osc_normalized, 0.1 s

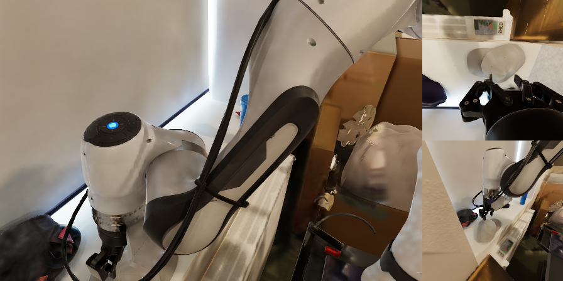R 541 278 156, 19 0 -98, -2 100 0, 64. Camera 235 472 670, 38 -73 -57, -88 -47 0

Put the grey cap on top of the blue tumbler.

[0.000, 0.002, -0.003, 0.000, 0.000, 0.000, -0.46]
